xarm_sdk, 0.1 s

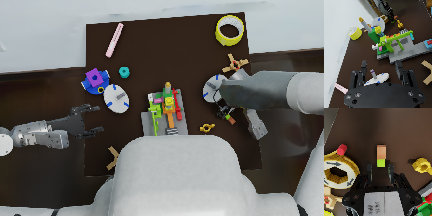R 362 -199 33, 0 0 -100, -59 81 1, 30. L 307 202 191, 27 -92 -28, -86 -10 -50, 53. Camera 10 23 1291, 28 -1 -96, -3 -100 0
right.set_servo_cartesian([361.7, -199.0, 33.1, 179.7, 0.0, -143.9])
right.set_gripper_position(367)
left.set_servo_cartesian([306.9, 201.5, 190.7, -118.8, -55.0, -139.2])
left.set_gripper_position(642)

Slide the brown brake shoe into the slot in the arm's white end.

right.set_servo_cartesian([360.9, -198.0, 24.2, 179.6, 0.0, -143.8])
right.set_gripper_position(378)
left.set_servo_cartesian([307.0, 201.4, 190.8, -118.9, -55.0, -139.1])
left.set_gripper_position(660)
